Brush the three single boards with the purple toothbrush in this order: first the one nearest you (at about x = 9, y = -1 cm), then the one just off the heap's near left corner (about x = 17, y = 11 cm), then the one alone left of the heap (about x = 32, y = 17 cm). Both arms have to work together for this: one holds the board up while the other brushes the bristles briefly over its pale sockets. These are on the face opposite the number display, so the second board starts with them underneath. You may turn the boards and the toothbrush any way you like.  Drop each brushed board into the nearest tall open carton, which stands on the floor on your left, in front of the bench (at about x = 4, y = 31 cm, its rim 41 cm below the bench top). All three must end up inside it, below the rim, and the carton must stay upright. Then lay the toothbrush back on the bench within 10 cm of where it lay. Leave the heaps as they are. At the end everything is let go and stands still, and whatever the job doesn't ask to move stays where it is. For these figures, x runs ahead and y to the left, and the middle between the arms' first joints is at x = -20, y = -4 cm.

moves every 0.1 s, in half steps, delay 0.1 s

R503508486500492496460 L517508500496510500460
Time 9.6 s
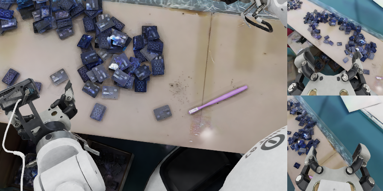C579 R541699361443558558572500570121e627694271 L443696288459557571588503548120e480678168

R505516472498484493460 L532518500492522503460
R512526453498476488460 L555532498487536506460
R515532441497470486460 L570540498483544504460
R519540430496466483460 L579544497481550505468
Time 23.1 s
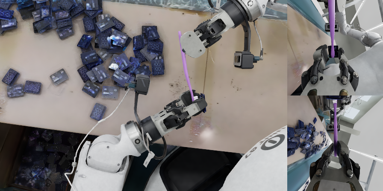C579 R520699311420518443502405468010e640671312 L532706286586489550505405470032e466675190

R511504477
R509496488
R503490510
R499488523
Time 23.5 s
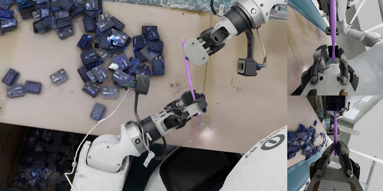C579 R522699308420518442502405468010e642670312 L532706286586489550505405470032e466675190

R498492532
R497496529
R501502509
R502506494
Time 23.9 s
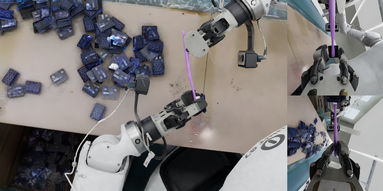C579 R522699312420518442501405468010e641670313 L532706286586489550505405470032e466675190

R504510478
R508512469
R508504475
R506496490
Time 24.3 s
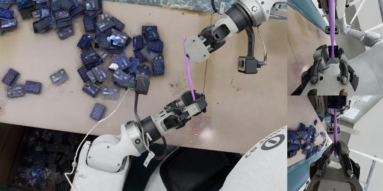C579 R523700309420518443502405468010e642670312 L532706286586489550505405470032e466675190

R502490512
R499488523
R496492531
R497496529
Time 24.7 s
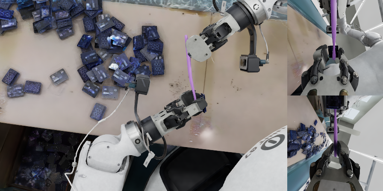C579 R523699310420518442502405468010e642669312 L532706286586489550505405470032e466675190

R501502509
R503506493
R505510476
R507512471
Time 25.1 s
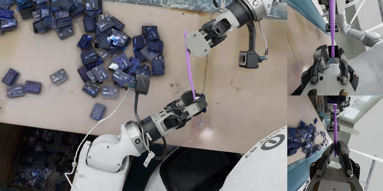C579 R523699312420518443502405468010e642669312 L532706286586489550505405470032e466675190

R507504477
R506496490
R503490510
R499488523
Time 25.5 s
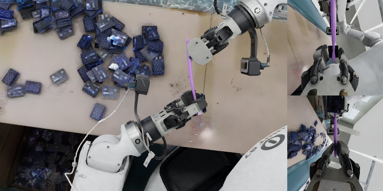C579 R524699308420518442502405468010e644669311 L532706286586489550505405470032e466675190

R499492530
R497496529
R490494524
R482490525
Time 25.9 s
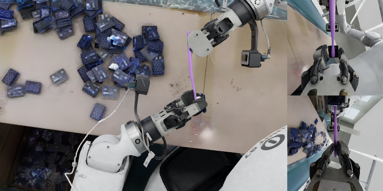C579 R524698313420518442501405468010e642669313 L532706286586489550505405470032e466675190

R482486534
R485484544
R487484544
R489486539
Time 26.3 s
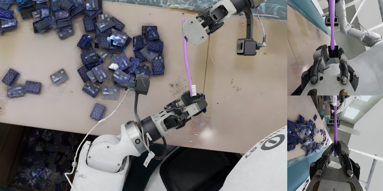C579 R521696320420518442502405468010e637669315 L532706286586489550505405470032e466675190

R494492521
R497496507
hold
hold
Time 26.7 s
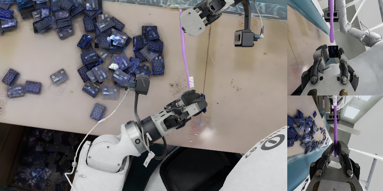C579 R520695323420518442502405468010e636669316 L532706286586489550505405470032e466674189

R500504500493508495491 L482510491491494507490
R501510498487514489491 L466518482484490513490
R507520492482520484491 L440526468475484520490
R508524490481526484491 L427530461466480525490
R510530485478528480491 L416534452462478530490
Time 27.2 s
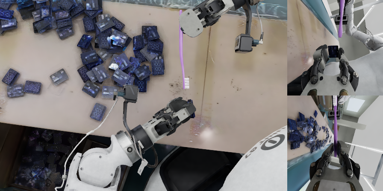C579 R520697323415519451491403478010e640669314 L523711283581506558518403486032e461668181

R508530484477530478491 L415534449462478530490
R508530484475530477491 L412536450461476532490e478428435
R511530483475530477491 L412536450461476532490e483432446
R511532483475532477491 L412534450462476530490
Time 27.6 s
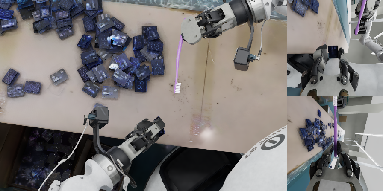C579 R521703321409526467473404499010e648667310 L505719273565541564539410518032e455653168

R509530482475532477491 L412536450460476529490
R509530482475530477491 L414534451460476529490
R508530484475530477491 L414534451460478529490
R508530484475532477491 L415542453462478530490
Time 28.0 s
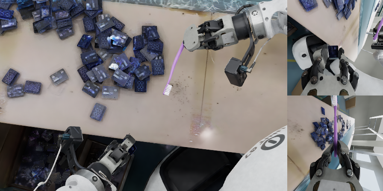C579 R522709319409538483459412524010e653666306 L487728263541572556551431551032e452642162

R507528483476532480491 L413548459461476532490
R506528481476530480491 L429570463465478529490
R507528483474530479491 L442584473471482525490
R507526483474532479491 L460602476474484518490
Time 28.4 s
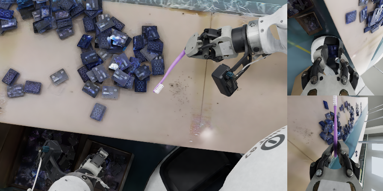C579 R524716317414551497454426549010e653670301 L470741255515591539553460575032e452643163

R504526484474532479491 L466608482476486516490
R503526482474532479491 L475614486479488515490e530584538
R504526484476532480491 L479614487481488514490e536582540
R504526484476532480491 L484616485480486512490
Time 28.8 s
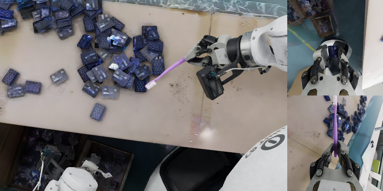C579 R525722315424565506458444572010e650677294 L462763252499597524550479584032e456657170

R504526484476532480491 L482618484480488512490
R503522486477528482491 L483608489482490512490
R503520488479526483491 L481600488484490513490
R502516494482522486491 L486576492488492508490
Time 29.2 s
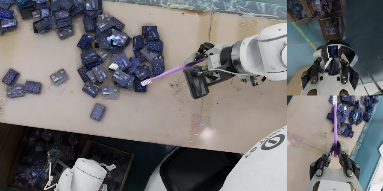C579 R526727312437577510469463588010e643684287 L459785249489599511543495590032e463670180

R498512495487518490491 L490556494491494505490
R500506500494510493491 L492528499496498505515
L499510502497500501515
L501500503500500500513
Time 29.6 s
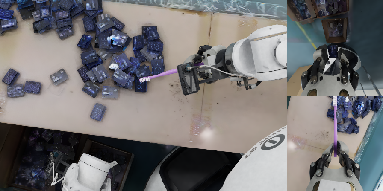C579 R526729311443581510476472593010e638688284 L457795247485599505540501591037e468676187

hold
hold
hold
hold
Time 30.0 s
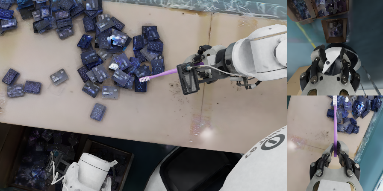C579 R526729311443581510476472593010e638688284 L457795248485599505540501591045e467676188

L500480500500506500500
L500460500502510501500
L497432501504516501500
L499412502504522501500
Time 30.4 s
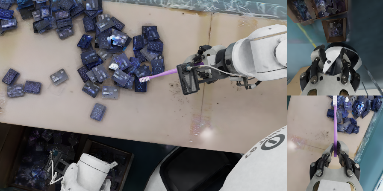C579 R526729311443581510476472593010e638688284 L457789248485599507545501590045e464672184

L499398502504526501500
L500390504506528502500
L500388504506528502500
L500388504506528502500
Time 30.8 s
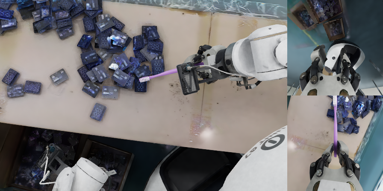C579 R526729311443581510476472593010e638688284 L457769247486598512560499580045e456660176

L500388504506528502500
L500388504506528502500e479430461
L500388506506528502500e485432462
L500386506508528501500
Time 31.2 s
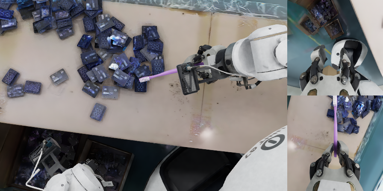C579 R526729311443582510476472593010e638688284 L457747247487598517574498567045e450646169

L503392520507536503500
L504396534509542506500
L512430561511548504500
L514464574511550504500
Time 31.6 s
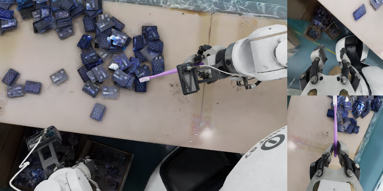C579 R526729311443582510476472593010e638688284 L459727252492597525590497544045e448636166

L523490584510552502500
L522500586507552503500
L521504588507552503500
L522506591509550504500
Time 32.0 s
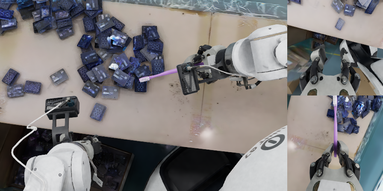C579 R526729311443582510476472593010e638688284 L463725267501595532600497507045e446641175

L520526585509550504500
L521544582509550504500
L514564557506536502500e517550556
L509574538504526501500e520548542
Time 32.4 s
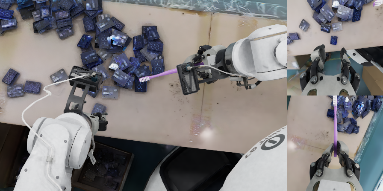C579 R526729311443582510476472593010e638688284 L468731284511592537596501471045e446649187

L506564517500516500500
L505548509500508500500
L500524504
L503510499
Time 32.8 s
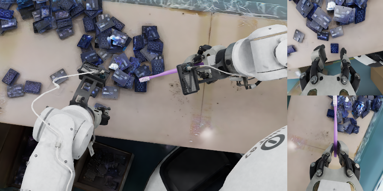C579 R526729311443582510476472593010e638688284 L468742288514592537592502462045e449656193

hold
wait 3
L502512501
L503524499
L503520497
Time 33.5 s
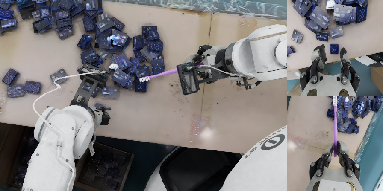C579 R526729311443582510476472593010e638688284 L469743288514592537592502461045e450656194

L503518497
L502518501500502500500
L503520497
L501518496
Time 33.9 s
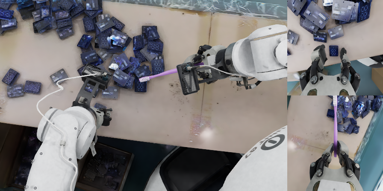C579 R526729311443582510476472593010e638688284 L469747288514592537592502461045e450658195

L501512498
L501512498
L500514500
L503512499
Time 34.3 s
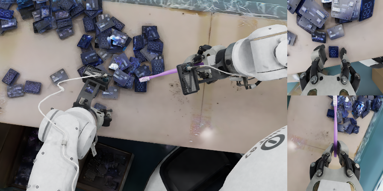C579 R526729311443582510476472593010e638688284 L469749288514592537592502461045e451659195

L503506499498500499460
L501502498498500499460
L501502496500500500467
L501502496500500500468
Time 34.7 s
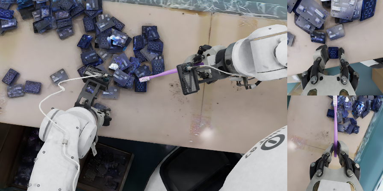C579 R526729311443582510476472593010e638688284 L469750288514592537592502461033e451659196

L501502496500500500468
L501502498498500499468
hold
hold
hold
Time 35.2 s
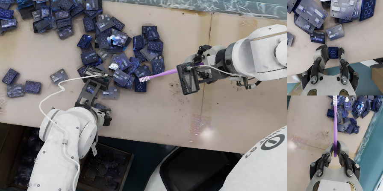C579 R526729311443582510476472593010e638688284 L469750288514592537592501461033e451659195

hold
L499488497
L499472497
L510446506506496500490
L519426516511490500490
L553426519519478497490
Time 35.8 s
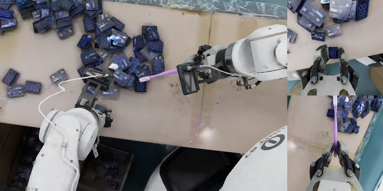C579 R526729311443582510476472593010e638688284 L471745287513592537593501463033e450658193

L575436521523466496490
L598448517526462495490
L602452519528462494490
L598458517526466493490
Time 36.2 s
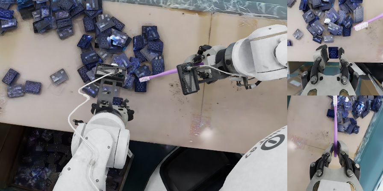C579 R526729311443582510476472593010e638688284 L484733291502585553599504489032e452660189

L587464515522470494490
L566470513517478496490e540546503
L552476510514484497490e537540500
L526486506508490497490
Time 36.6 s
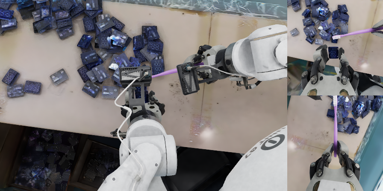C579 R526729311443582510476472593010e638688284 L499727294492577564600502509032e459668189

L511492504
L498494506
L498494506
L498494506
L499494504
